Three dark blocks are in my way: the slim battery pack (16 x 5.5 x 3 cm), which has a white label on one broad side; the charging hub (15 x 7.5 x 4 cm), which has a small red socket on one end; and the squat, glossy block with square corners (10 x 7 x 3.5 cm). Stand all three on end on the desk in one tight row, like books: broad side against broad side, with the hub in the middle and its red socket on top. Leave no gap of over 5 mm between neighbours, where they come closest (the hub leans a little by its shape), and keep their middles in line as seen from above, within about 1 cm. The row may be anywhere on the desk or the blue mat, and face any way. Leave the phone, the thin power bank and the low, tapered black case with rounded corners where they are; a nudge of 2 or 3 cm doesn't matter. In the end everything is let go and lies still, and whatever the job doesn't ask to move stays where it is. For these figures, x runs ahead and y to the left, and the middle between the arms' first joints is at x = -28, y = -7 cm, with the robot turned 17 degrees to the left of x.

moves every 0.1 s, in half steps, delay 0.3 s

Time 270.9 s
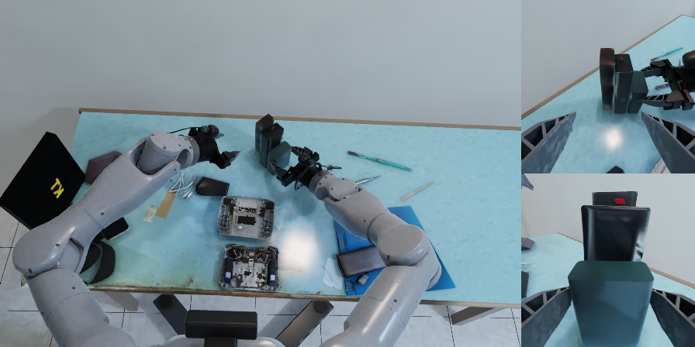C561 R518777425434526571573501568070e581710323 L484752416558561554568500427071e396716322

R498504498
R498504498
R498504498
R498504498
R498504498
R498504498
R500504498
R500504498
R500504498
R500504498
R500504498
R500504498500500498514
R500504498500500498513
R500502498500498500511
R500494502
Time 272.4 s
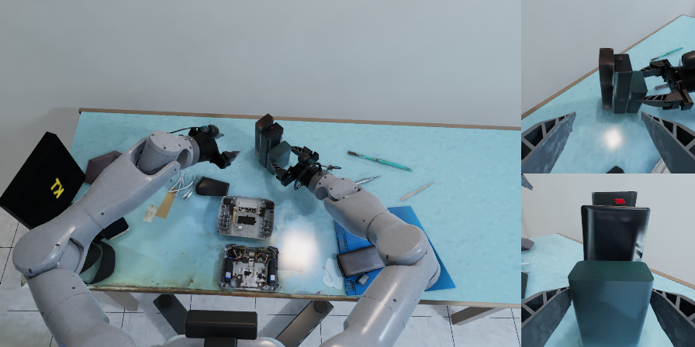C561 R517777425434526571573501568071e580710324 L484752416558561554568500427071e396716322

R502492504
R500490504
R500490504
R500490504
R502492502
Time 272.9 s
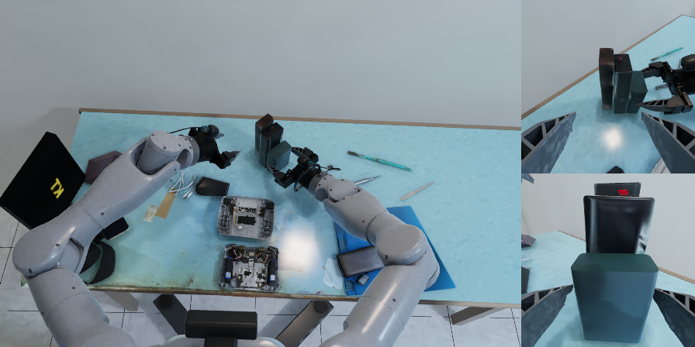C561 R517779424434527570573501568082e580711324 L484752416558561554568500427071e396716322

R514490489
R525488477
R548476458
R563464443
R564452447
R554446458
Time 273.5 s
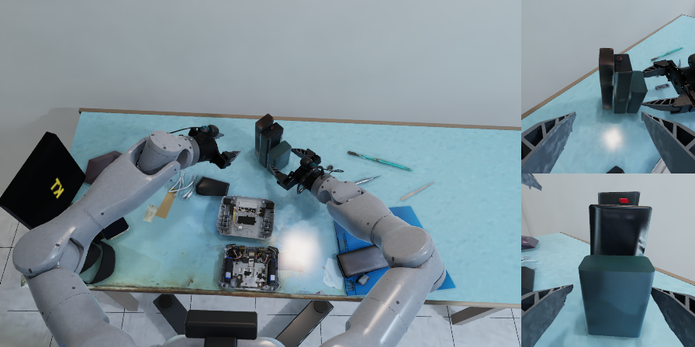C561 R520776420433527570572501569082e584708321 L484752416558561554568500427071e396716322

R537454472
R527468483
R514484491
R508494498
hold
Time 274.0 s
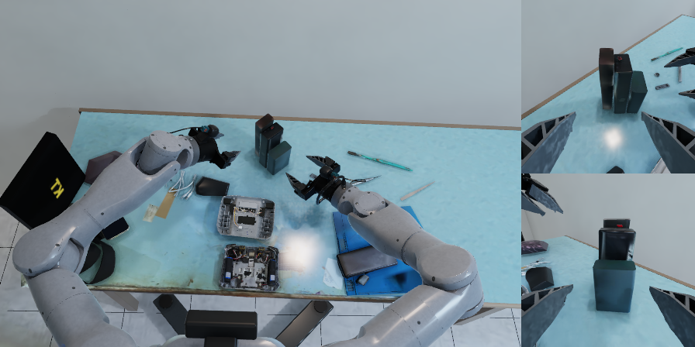C561 R531767409434526570573501569082e596701309 L484752416558561554568500427071e396716322

hold
hold
hold
hold
hold
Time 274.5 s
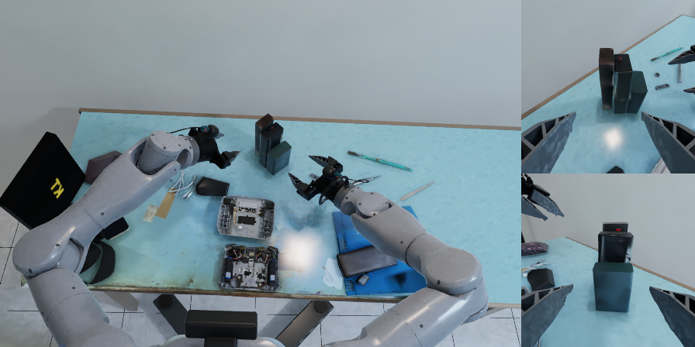C561 R532765409434526570573501568082e597700307 L484752416558561554568500427071e396716322

hold
hold
hold
hold
hold
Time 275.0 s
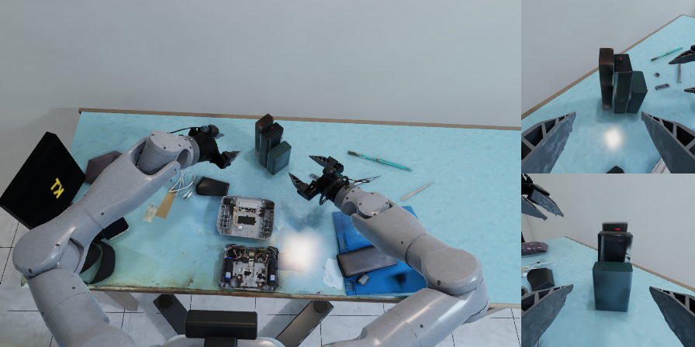C561 R532765409434526570573501568082e597700307 L484752416558561554568500427071e396716322

hold
hold
hold
hold
hold
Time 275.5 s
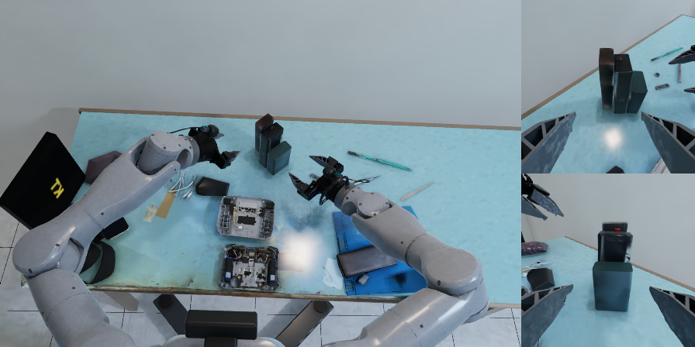C561 R532765409434526570573501568082e597700307 L484752416558561554568500427071e396716322

done
